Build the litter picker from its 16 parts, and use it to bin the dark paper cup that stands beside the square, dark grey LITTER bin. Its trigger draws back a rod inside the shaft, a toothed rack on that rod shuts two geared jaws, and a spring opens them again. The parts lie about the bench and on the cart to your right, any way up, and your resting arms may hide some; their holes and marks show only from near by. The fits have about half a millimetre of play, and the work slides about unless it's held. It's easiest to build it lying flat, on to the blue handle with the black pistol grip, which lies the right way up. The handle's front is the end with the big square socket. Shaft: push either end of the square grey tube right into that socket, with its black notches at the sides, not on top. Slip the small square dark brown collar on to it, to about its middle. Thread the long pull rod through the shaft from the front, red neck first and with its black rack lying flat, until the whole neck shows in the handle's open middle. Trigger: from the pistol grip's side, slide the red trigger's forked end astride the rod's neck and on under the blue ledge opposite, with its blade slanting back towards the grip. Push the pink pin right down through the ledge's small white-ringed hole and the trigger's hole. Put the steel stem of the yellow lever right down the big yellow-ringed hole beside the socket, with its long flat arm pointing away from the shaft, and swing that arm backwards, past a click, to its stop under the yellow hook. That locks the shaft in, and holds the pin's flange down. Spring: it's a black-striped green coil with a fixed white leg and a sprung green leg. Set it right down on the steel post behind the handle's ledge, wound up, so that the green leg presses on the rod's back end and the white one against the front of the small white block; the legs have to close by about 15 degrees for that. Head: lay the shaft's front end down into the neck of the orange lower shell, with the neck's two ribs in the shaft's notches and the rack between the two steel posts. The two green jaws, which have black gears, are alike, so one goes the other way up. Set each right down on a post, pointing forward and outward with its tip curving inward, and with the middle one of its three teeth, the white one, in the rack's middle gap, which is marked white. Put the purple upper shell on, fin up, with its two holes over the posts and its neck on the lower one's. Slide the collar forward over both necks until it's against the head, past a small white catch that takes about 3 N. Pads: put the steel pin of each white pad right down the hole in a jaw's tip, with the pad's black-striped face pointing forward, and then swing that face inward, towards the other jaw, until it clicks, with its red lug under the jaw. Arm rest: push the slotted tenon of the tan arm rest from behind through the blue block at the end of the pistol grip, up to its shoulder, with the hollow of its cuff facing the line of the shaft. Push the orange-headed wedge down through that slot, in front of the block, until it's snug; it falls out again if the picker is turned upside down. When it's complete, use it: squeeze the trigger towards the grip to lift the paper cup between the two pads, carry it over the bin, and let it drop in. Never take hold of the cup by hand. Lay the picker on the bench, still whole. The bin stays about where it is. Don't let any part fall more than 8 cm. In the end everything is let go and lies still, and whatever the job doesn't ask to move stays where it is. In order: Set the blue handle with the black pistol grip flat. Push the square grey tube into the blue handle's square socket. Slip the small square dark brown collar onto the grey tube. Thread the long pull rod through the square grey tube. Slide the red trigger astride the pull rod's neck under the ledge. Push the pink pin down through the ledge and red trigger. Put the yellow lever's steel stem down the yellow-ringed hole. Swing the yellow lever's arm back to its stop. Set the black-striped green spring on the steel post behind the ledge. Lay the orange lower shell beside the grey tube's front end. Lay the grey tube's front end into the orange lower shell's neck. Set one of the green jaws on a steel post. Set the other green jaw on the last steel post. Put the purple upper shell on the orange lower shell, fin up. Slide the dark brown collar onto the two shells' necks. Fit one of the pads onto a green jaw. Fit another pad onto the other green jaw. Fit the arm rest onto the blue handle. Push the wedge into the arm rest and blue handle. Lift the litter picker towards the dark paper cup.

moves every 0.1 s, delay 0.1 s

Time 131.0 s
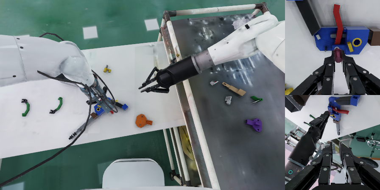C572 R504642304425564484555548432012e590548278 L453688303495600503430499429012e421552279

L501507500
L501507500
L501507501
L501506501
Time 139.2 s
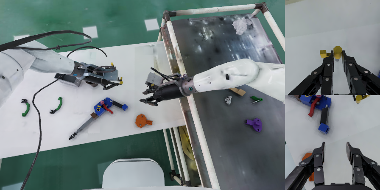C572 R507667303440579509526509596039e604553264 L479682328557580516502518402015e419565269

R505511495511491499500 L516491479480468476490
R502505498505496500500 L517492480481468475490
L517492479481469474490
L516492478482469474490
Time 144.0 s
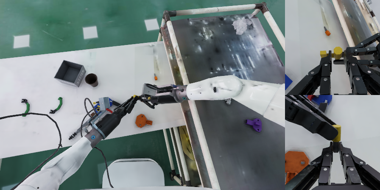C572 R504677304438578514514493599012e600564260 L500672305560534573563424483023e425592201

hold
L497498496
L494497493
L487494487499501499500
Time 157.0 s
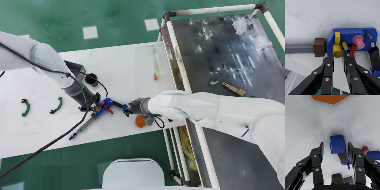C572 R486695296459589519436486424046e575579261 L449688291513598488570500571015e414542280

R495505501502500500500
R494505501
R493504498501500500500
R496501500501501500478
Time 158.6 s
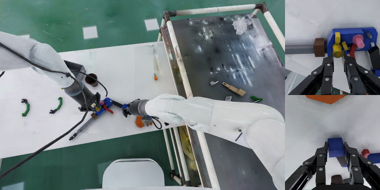C572 R484698297459589521436488424030e573582259 L449688291513598488570500571019e414542280

L494501506
L492502509
L492502509
L493501508
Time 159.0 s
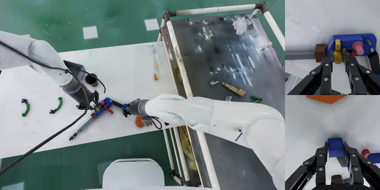C572 R484698297459589521436488424030e573582259 L445689294512598488571500571020e414543279

L495501507
L499500503499500500479
L503500500499500500479
L505500499500500499488
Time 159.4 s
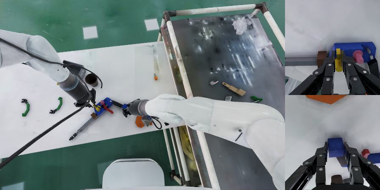C572 R484698297459589521436488424030e573582259 L442690297512599488570501571010e415545279

L504500499500500499492
L504499498500500499492
L504499498499500499493
L504500499499508499493
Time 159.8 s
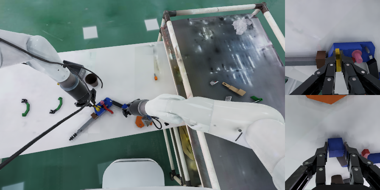C572 R484698297459589521436488424030e573582259 L442689297512598488570500571008e415545279

L505500501500515500493
L506500501499517500493
L505499502498518499493
L505500502498517498493
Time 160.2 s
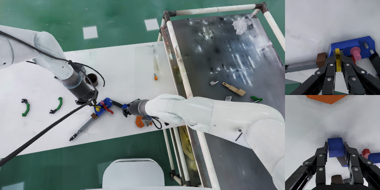C572 R484698297459589521436488424030e573582259 L444689298510598485584500555008e420547280

L505500502497517498493
L505500501498517499493
L505499500499516500493
L505499500500518500493
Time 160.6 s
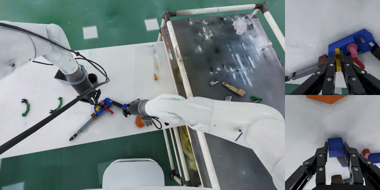C572 R484698297459589521436488424030e573582259 L445689299508598480595499532008e430552282

L505500500500518501493
L505500500500518501493
L505500499500518500493
L505500499500518500493
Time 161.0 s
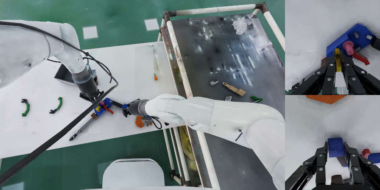C572 R484698297459589521436488424030e573582259 L447689299502598479600500507007e436552283

L505499499500519500493
L504499498501519500493
L504500497502519499493
L500500500500500500493
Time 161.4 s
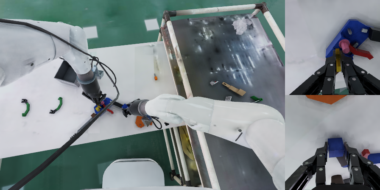C572 R484698297459589521436488424031e573582259 L448689300497598481598500482008e437551283

R500500500500500500490 L500500500500500500492
L501500500500503500492
R500500500500500500504 L501499501501504500492
hold
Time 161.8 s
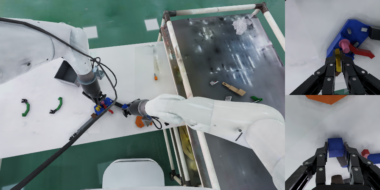C572 R484698296459589521436488424030e573582259 L448689300496598482598500480008e436550284

hold
hold
L501501500500501499514
L501501500500500499509
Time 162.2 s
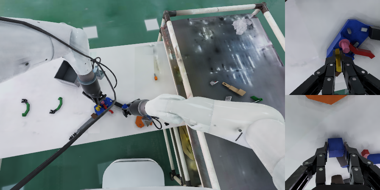C572 R484698297459589521436488424030e573582259 L448689300496598482598501478009e436550284

L501500499500499500507
L504499500
L504499501
L504500501
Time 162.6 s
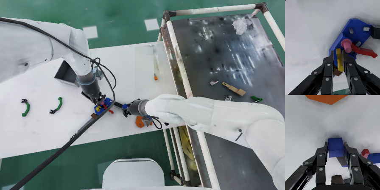C572 R484698297459589521436488424030e573582259 L447689299495598482598501479015e435550284

L504500501
L504500501
L504500501
L504500501
L504500501
L504500501
L504500500
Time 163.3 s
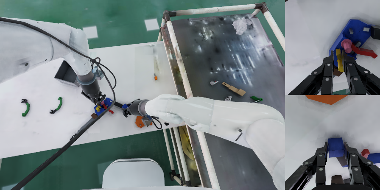C572 R484698297459589521436488424030e573582259 L447689300495598482598501479015e436550284

L504500500
L504500500
L504495500
L504491500
L503485500502498499500
L501481499504496500500
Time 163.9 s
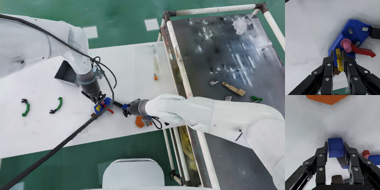C572 R485698297459589521436488424030e573582259 L448688300495598482598501479015e435549284

L497487500508490500500
L488495501510485500500
L488501499508488499500e467493491
L491503501506490499500e474501490
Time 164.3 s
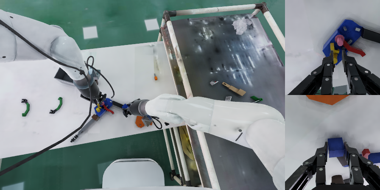C572 R485698297459589521436488424030e573582259 L450683298500600492600500497016e423539284

L493503502504495500500
L493501502
L494500503
L492500503
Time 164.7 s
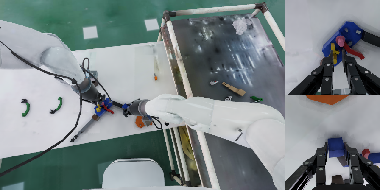C572 R485698297459589521436488424030e573582259 L450683298502600496600499503016e418539282

L492501502
L492501502
L495500501
L497500501
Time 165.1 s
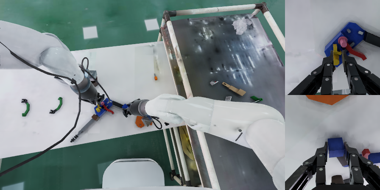C572 R485698297459589521436488424030e573582259 L449683298501600496600499503016e418539282

hold
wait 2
L499504500500499500500
L499508499
L500511498499499500500
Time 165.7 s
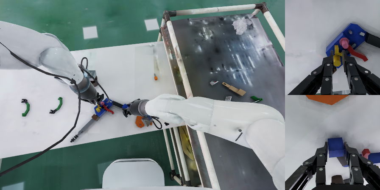C572 R485698297459589521436488424030e573582259 L448684299501600497600500504016e418539282

L501512498
L504511498500498499500
L505510497
L502506499500499500483
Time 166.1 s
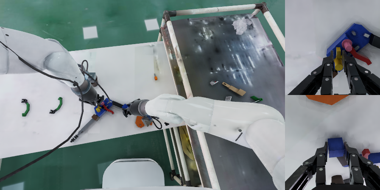C572 R485698297459589521436488424030e573582259 L448689298501600496600499506016e418543281

L501502500500500500483e499506498
L502500499500500500490e498504498
L502500499500500500493
L502500499500500500493
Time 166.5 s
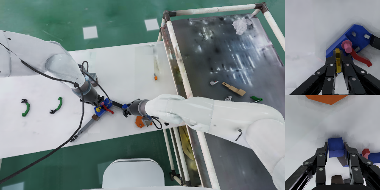C572 R484698296459589521436488424030e573582259 L448690298501600496600500506007e418544281

L502500499500500500493
L503500499500508500493
L505500499500516499493
L506500498501518499493
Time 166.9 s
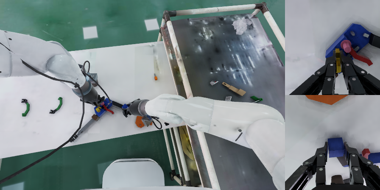C572 R484698296459589521436488424030e573582259 L448690298500600497600500498007e418544281

L505500498503517500493
L505500497502519500493
L505500497501519499493e497504497
L505500497501518499493e496506496
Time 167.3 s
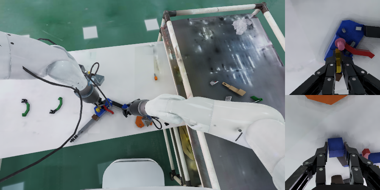C572 R484698296459589521436488424030e573582259 L450690297500600499596499471007e419544281

L504500497500517500493
L502500498500510500493
L502500498
L501500499500497500514
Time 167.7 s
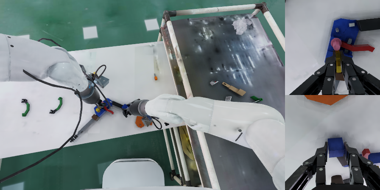C572 R484698296459589521436488424030e573582259 L451690297500600500589500454008e418545281

L501500499500493500510
L501500499499495500507
hold
Le497503498
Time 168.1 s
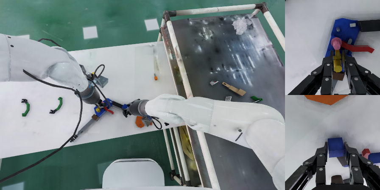C572 R484698296459589521436488424030e573582259 L451690297500600499591499459017e418545280

Le497503497
hold
hold
hold
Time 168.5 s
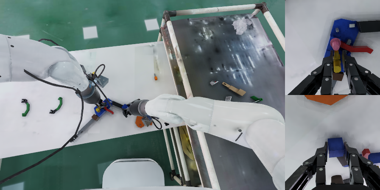C572 R484698296459589521436488424030e573582259 L451690297500600499592499460017e418546280

hold
hold
hold
hold
hold
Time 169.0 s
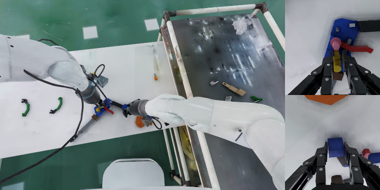C572 R484698296459589521436488424030e573582259 L451689297500600499592499460017e418546280

L500496500
L500492500
R500500500500500500514 L500484501
R500500500500500500512 L500479501499501500500
R500500500500500500509 L500482501
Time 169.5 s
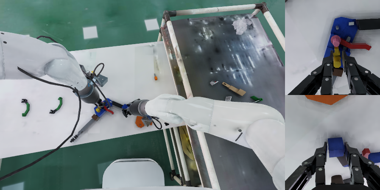C572 R484698296459589521436488424036e573582259 L451685296500600499591499459017e417543280

L502487500
L501493499e495500498
R500499500 L501497500e496503497
R503492498497499501500
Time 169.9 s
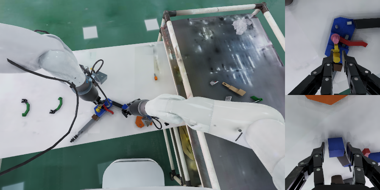C572 R484698296459589521436488424041e574581260 L451681297500600498591499459017e415541281

R507485496495497501500
R519476498493495501500
R526470497492493501500
R540466503493493499500
